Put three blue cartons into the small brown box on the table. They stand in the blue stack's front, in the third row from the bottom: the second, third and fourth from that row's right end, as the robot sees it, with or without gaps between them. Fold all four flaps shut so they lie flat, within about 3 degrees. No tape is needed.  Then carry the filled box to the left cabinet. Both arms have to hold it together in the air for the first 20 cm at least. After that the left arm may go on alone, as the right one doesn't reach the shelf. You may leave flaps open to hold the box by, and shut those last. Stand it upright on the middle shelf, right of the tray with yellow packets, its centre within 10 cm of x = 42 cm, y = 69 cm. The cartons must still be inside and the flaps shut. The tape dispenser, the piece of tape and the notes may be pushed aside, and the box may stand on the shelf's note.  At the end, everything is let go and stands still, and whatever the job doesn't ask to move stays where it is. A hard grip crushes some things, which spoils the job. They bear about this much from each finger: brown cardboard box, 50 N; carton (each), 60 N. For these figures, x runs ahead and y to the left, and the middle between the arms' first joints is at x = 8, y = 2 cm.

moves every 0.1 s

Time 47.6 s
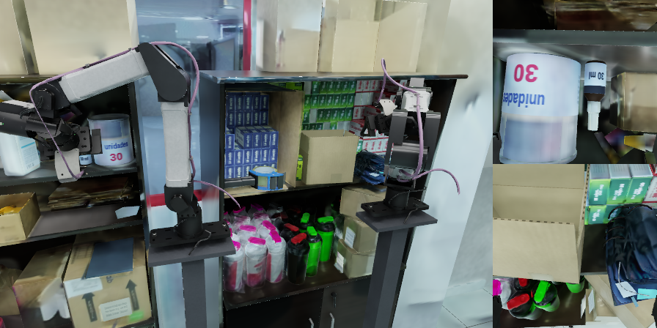C519 R612565510477556580597503525090 L386565451482554582404506474090

R495502503502495494500 L500499498497504506500
R491503505505491488500 L500498495494508512500
R487504508507487483500 L501497494491511517500
R489503510510487480500 L501495493490514519500
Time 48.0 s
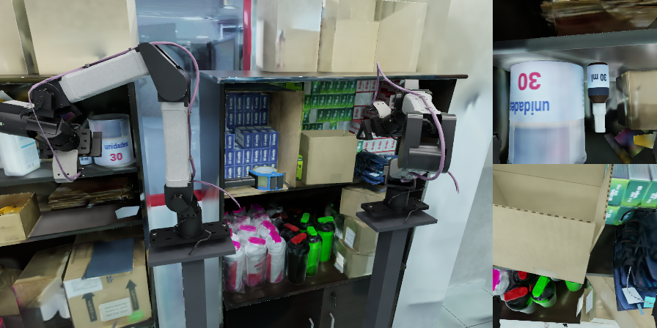C519 R608568510473557577593495536090 L387566450482556581402496481090

R492500512512488478500 L500493492489515521500
R494499513513488478500 L500492490489515521500
R494498514513488478500 L501494489489515521500
R493497514513488478500 L501495489489516520500
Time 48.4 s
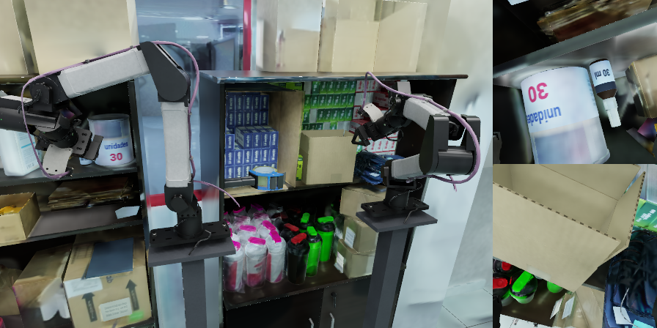C519 R604570513472557578583474549090 L387565448482560578403475497090

R492498514513487477500 L502494490489516520500
R492500515513487477500 L502493490489517520500
R492500515513487478500 L502494490489517520500
R491500515513487478500 L502494489488517520500
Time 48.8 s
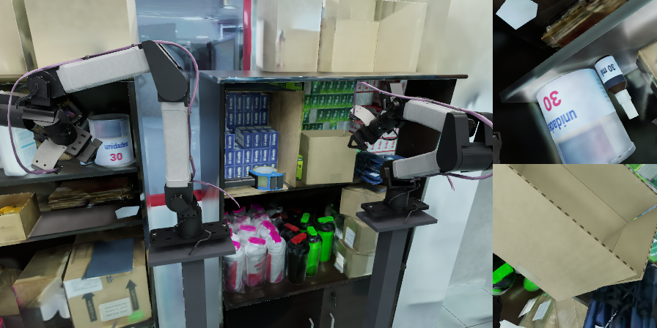C519 R599571515471556577567454559090 L387564446482563575411457515090

R490498515513486478500 L502494489488518520500
R490498515513486478500 L503494489488518519500
R490498514513486478500 L503493489489519519500
R489499514513486479500 L504494489489519519500
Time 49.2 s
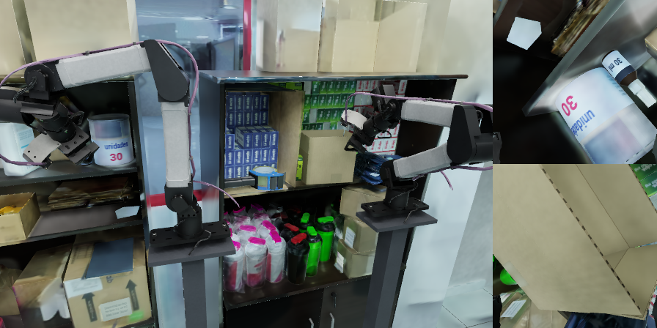C519 R595573518469557577545438564090 L388562443483567572424444534090

R488499514513485479500 L504495489489519519500
R488499514513485479500 L504495489489520518500
R489498513513486480500 L504493490489519518500
R490497512513487482500 L503493491490517516500
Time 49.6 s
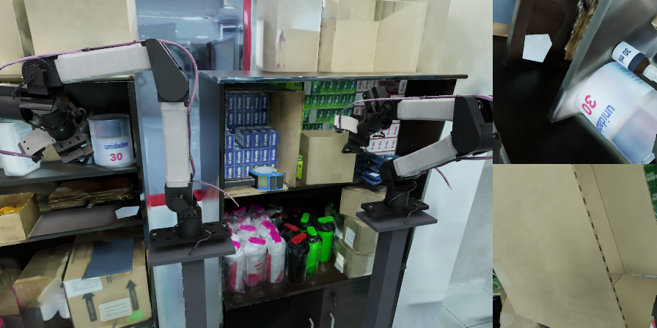C519 R591575521468557576522427564090 L389561441484571569442437551090

R491496511512489485500 L503494492492515513500
R495495509509493490500 L502494493494510509500
R495495508508493491500 L501494493495509509500
R494496507508493491500 L502495493495510509500
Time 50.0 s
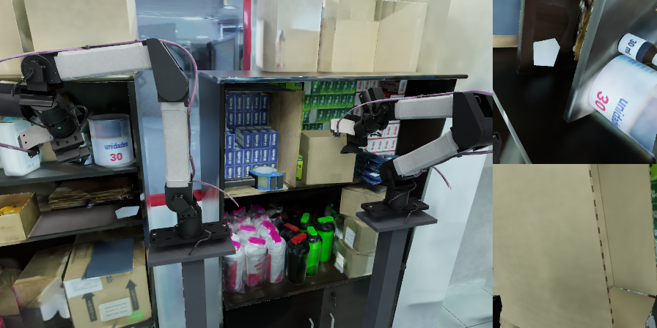C519 R589575523468557576508422562090 L390561440485573567454435560090

R492496507508492490500 L502494493494511510500
R492497507508492490500 L501494493494510509500
R495496506507495493500 L500494495496507507500
R498494505506497496500 L500495496497505505500
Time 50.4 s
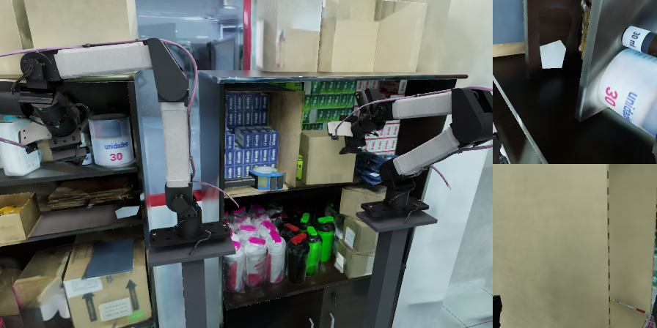C519 R587576524467557576496419559090 L390560439485574565464434566090

R499494504505499498500 L499496496498503503500
R499495503504499499500 L499495497499502503500
R499495503503500499500 L498495497
R499495503503499500500 L498495497
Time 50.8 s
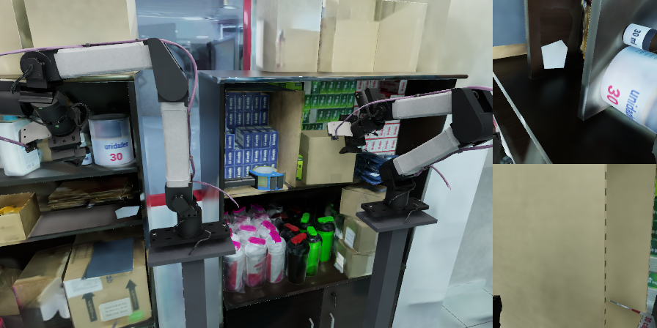C519 R587575525468556576495418558090 L390560438485574565466434567090

R499496502 L498496497
R499497502 L499498499
hold
hold
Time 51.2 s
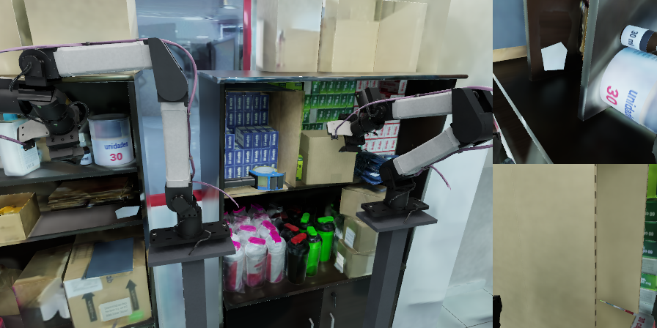C519 R587574525467554577494417556090 L390559438484574565468434568090

hold
hold
hold
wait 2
R499509503496500499500 L515503500495503502471
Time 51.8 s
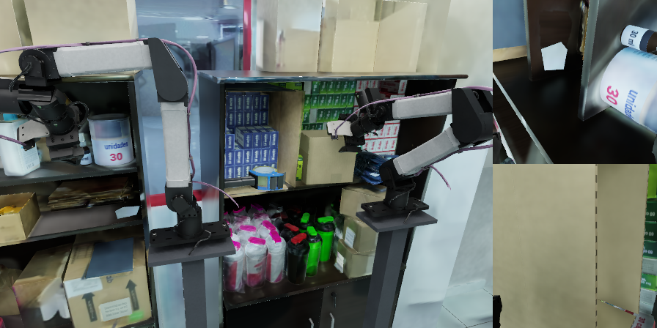C519 R587574525467554577494417556090 L390559438485575565468434568083

R499518506493500499500 L530506501490506505471
R498521507492500499500 L536507501489507506484
R498522508492500500500 L541508501487510508500
R497521508492500501500 L541511502485513509500
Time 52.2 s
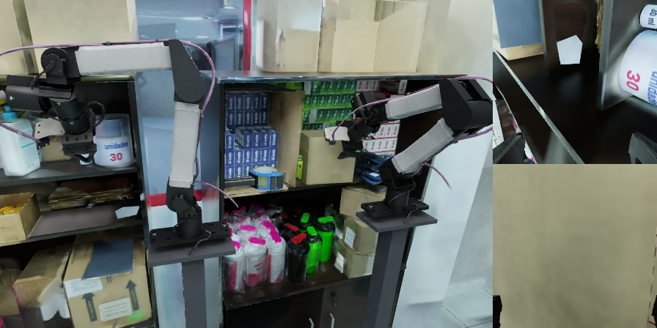C519 R587582527469563571492424564090 L400561437484580558475439576061

R497516508494499501500 L536514502487512507500
R498510498496499502500 L537516501486514508500
R500502489 L537517500485515509500
R500498487 L531516501487513507500
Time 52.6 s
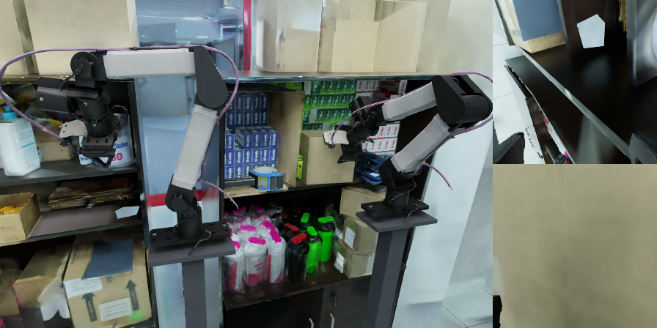C519 R587586527469565569492426566090 L412565438485585550490448585061

R500500484 L527515500488513508500
R501504483 L523516499489512507500
R501508481496500500500 L523518499490512506500
R502507484496501500500 L517513499492510506500
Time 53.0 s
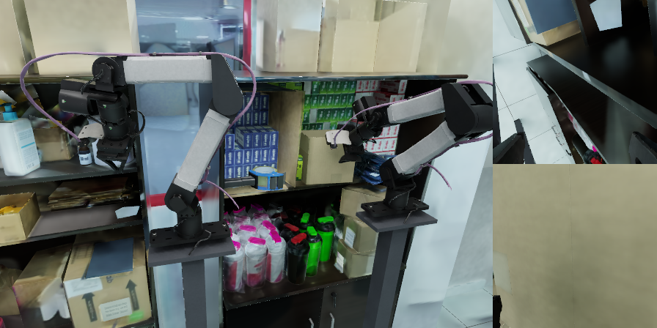C519 R587584524468563571493424564090 L420569438486589544503456590061

R502507486496501500500 L512511498493509506500
R503508487495502500500 L510510498493508505500
R503509487495502500500 L510511499494508505500
R503509487495502499500 L509509500494507505500
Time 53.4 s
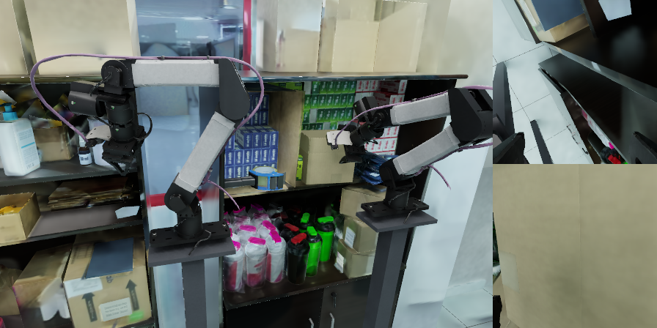C519 R587584521467562571493424564090 L423571438486590540511461591061

R504509488495502499500 L508509499495507505500
R503509488495501499500 L507509499495506505500
R504509489495501500500 L507509499496506505500
R503509490495501500500 L505508500496505504500
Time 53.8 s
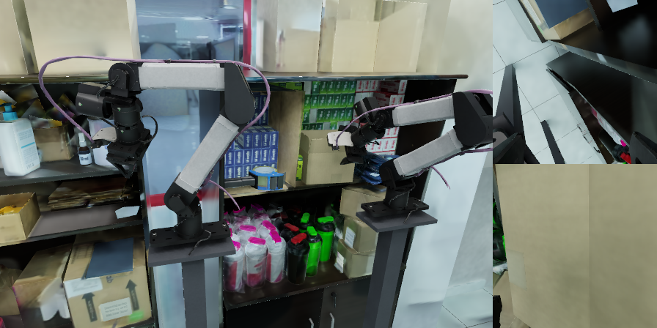C519 R587585519467563571493424564090 L426572438486591538517465592061

R503508491495501500500 L502505500497504503500
R502507493495502499500 L500504500498502503500
R502506495496502500500 L499504499499502502500
R502506495496501500500 L500504500
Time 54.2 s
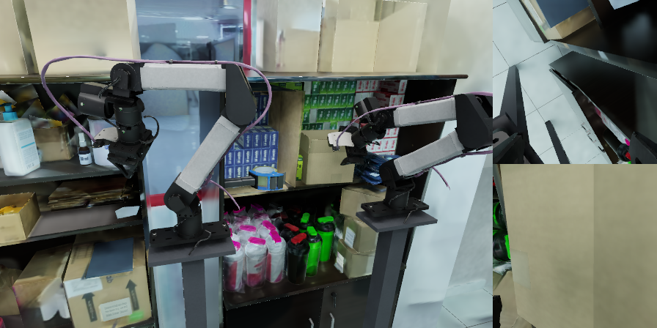C519 R587585518467563570493424565090 L426573438486592537519466592061

R502505496496501500500 L500504500
R502505496497501500500 L500503500
R501503497
R501502499
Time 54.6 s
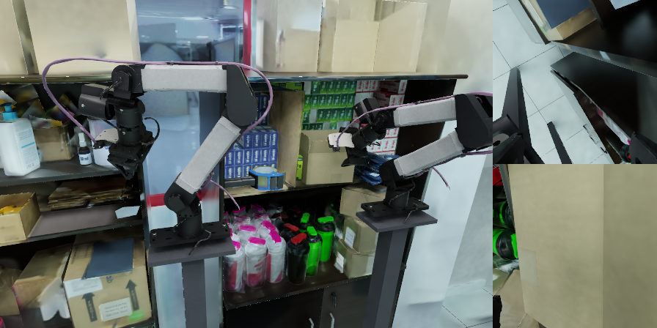C519 R588586517468565569493426567090 L426573437485592537520466592061

hold
hold
hold
R500497503500499500494
R500494505500497501494
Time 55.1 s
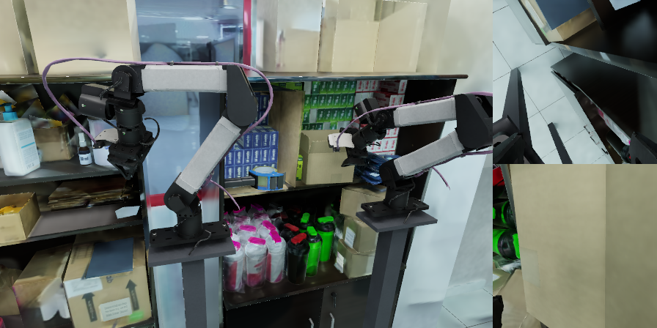C519 R588587517468566568494426567086 L426573438485592537521467592061

R499492507500495501488
R497487509501494502488
R494483510503492502488
R492480510504491502488
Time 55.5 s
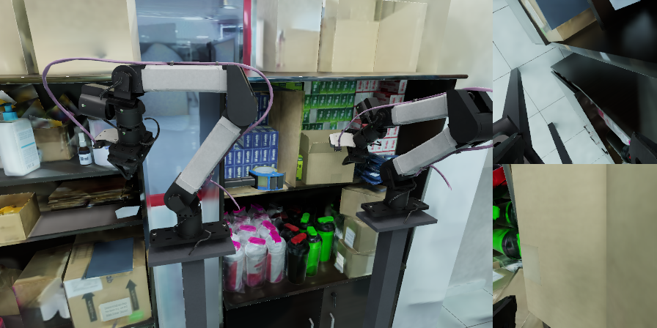C519 R589587519467567566493429570069 L426573438485592537521467592061

R493480510504492502488
R493481509504492502488
R493483507504493502488
R494485505504494502488
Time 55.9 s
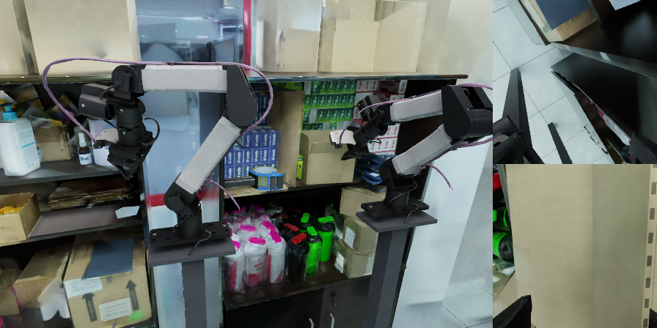C519 R589585520463567565492429569051 L426573438485592537521467592061

R494486505504495501488
R495487505504496501488
R496487505504497501488
R497489504503498501488
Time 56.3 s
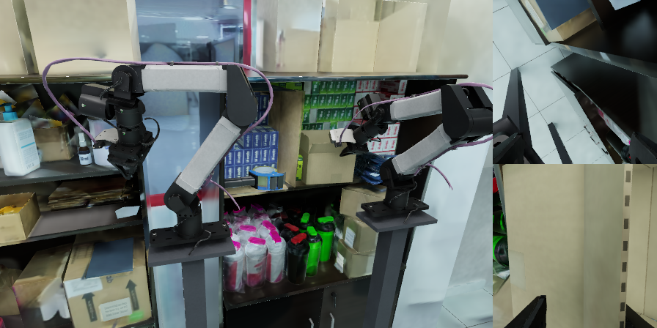C519 R588583521461566565490427568033 L426573438485592537521467592061

R498493503503499501488
R499496502502499500488
R500499501501500500488
R500499501501500500488
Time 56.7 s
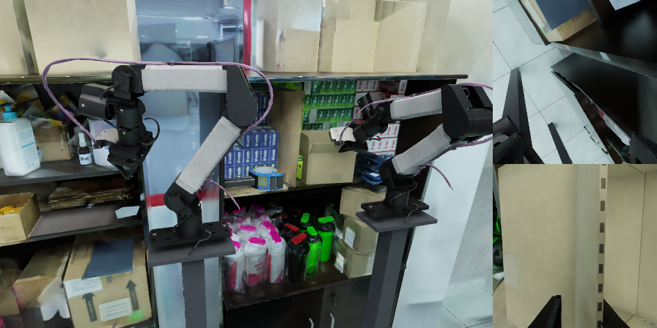C519 R588582521460565565490426567015 L426573438485592537521467592061

R500499501500501500490
R500500501500501500493
hold
hold
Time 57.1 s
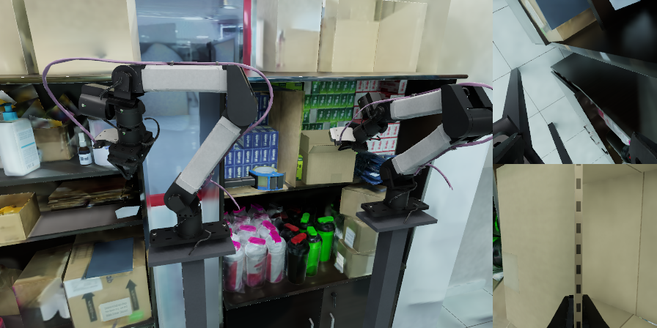C519 R587582521460565565490426567003 L426573438485592537521467592061

hold
hold
R499499498505505500496
R497499496510510500500
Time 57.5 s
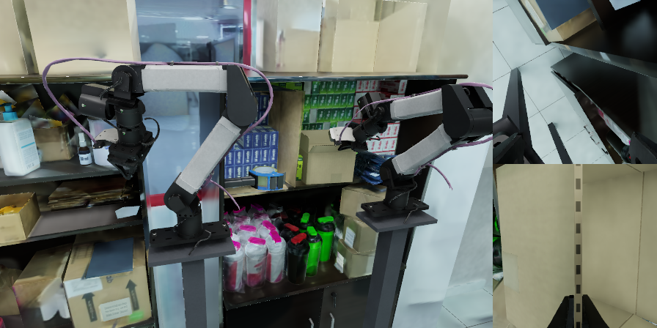C519 R587582521461564567490425566003 L426573438485592537521467592061

R495501494514514500500
R498502496516518501504
R502502500517522501500
R504502503518524501500
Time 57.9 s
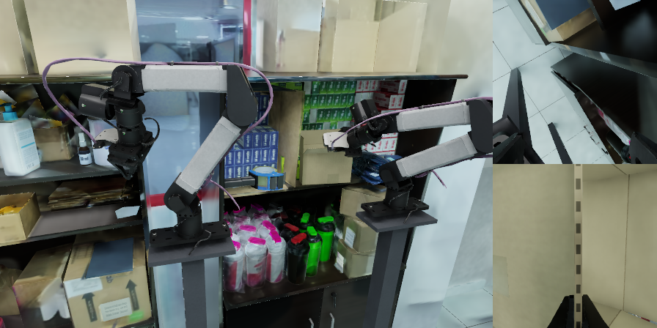C519 R582582517467553579494416554003 L426573438485592537521467592061

R506502504518525500500
R509502505519527500500
R510502505519527499500
R511502504520527498500
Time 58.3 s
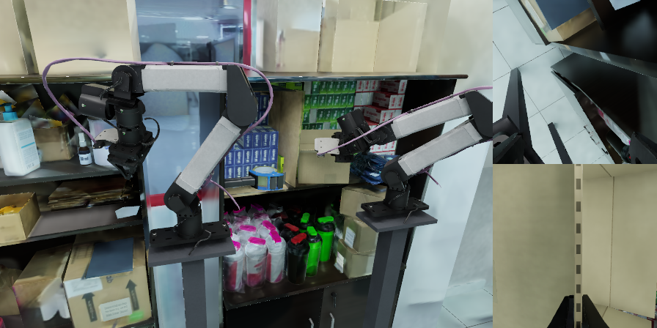C519 R578583517481539590500408540003 L426573438485592537521467592061

R513502503519526498500
R514502502519525498500
R516501502515521498500
R516501501515520497500
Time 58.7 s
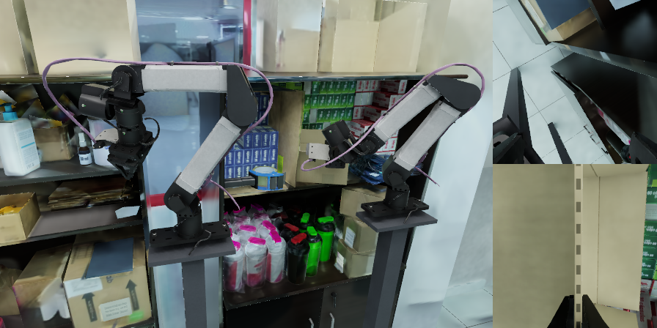C519 R575584517496525597503403525003 L426573438485592537521467592061

R515502500514519496500
R515502499514519494500
R517499500511516495500
R520498500507512495500
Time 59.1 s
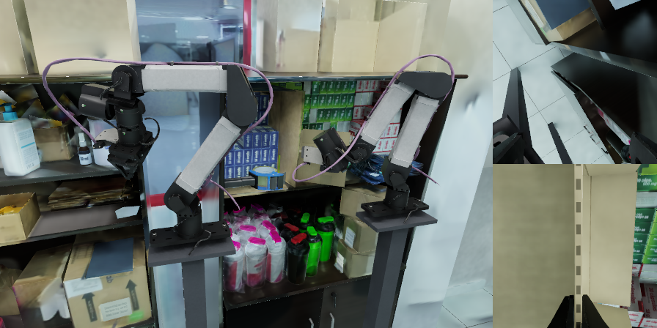C519 R574585517506517598505401516003 L426573438485592537521467592061

R521497500505510494500
R521497500504509494500
R520498500504509495500
R520498500504509495500
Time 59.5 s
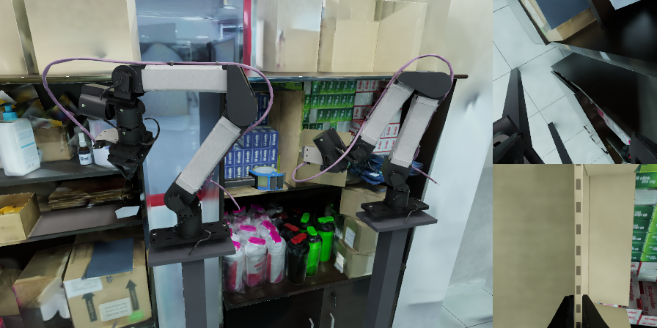C519 R574585517507516598505401516003 L426573438485592537521467592061

R519498500504508495500
R518498500504507495500
R516499500503506495500
R513499500502505495500
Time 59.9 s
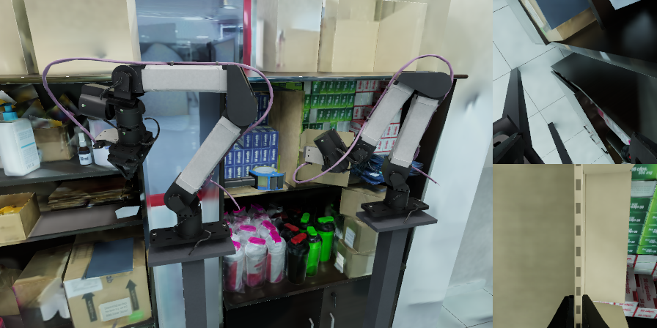C519 R576585516510514599505401513003 L426573438485592537521467592061

R510500501501504496500
R508501501501503497500
R505502500500502497500
R503502500
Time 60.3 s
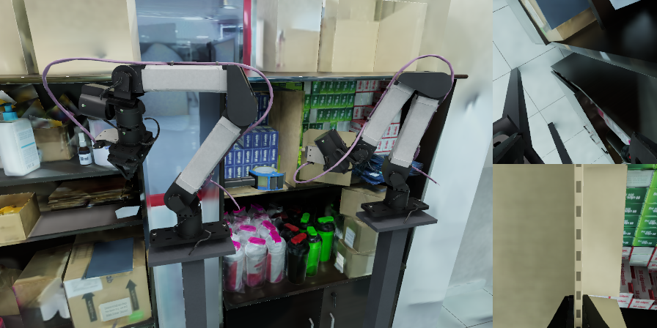C519 R579584516514511598503401511003 L426573438485592537521467592061

R500502500
R498502500
R496502500
R495502500498497499500
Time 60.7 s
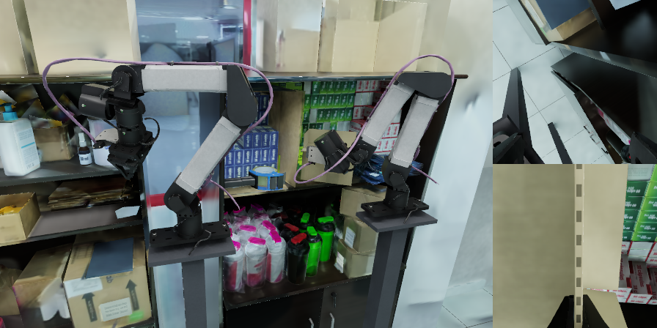C519 R580584516517511598502401511003 L426573438485592537521467592061

R494502500498497500500
R494502500498497500500
R494502500499497500500
R494501500499497500500
R494502500499497500540 L508507500496506503500
R495502500499497501540 L516513500493513506500
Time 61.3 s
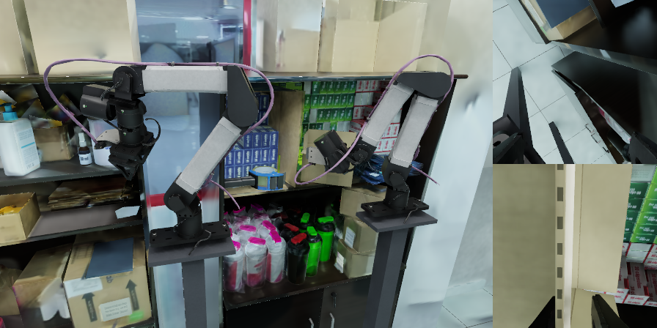C519 R581584517517511598498401511029 L428575438486592536524468592061

R503502502493496506540 L520516499490518509500
R510500504487496511540 L517514497489520511500
R518499505482496514538 L512512497489521512500
R520503503479496513519 L509512497490522512500
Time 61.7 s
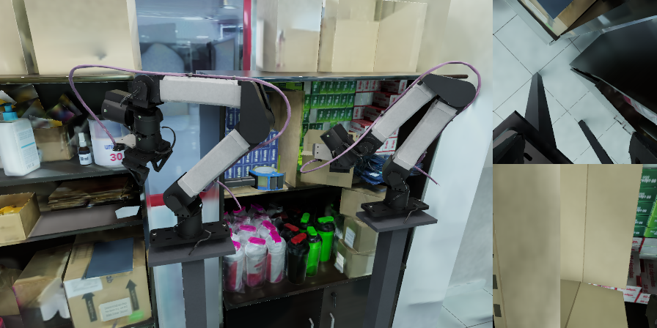C519 R587583518517521596504402521084 L436579438484594532546479586061

R522508499477497510500 L505509499491522512500
R523510496476498508500 L502506500492522512500
R513509494481497507500 L498503500494516510500
R511508492486497506500 L496500501495514510500
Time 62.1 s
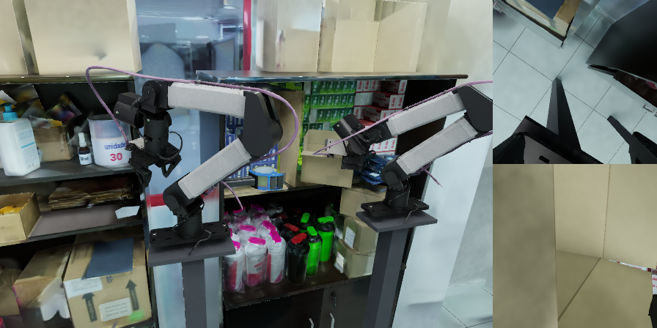C519 R597585518518540590510408538086 L439582439482594529564489576061

R508507491491497506500 L495499502496514510500
R510504493494499506500 L496498503496514509500
R506501495497499506500 L495498502497510508500
R504503495498498505500 L495498502498509507500
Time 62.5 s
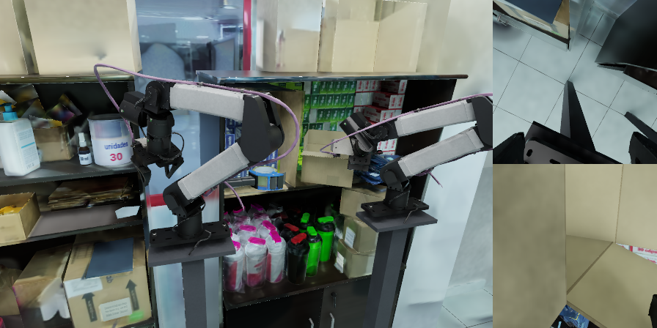C519 R602586516518545588512411543086 L440582439481594529574495567061

R503504495498498504500 L494498503499508507500
R503504496499498504500 L495498503499508506500
R502503497499499504500 L495497504499507506500
R502502497500499504500 L495497504499507506500
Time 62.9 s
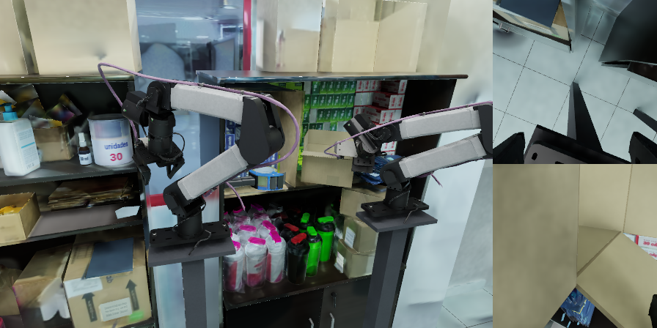C519 R605587514519546587511411545086 L440581440480594529579498561061

R502501497500499504500 L495497504500506506500
R501500498500498505500 L494497503500506506500
R499500499500498505500 L494497502500504505500
R496500500500498505500 L493497502500503505500
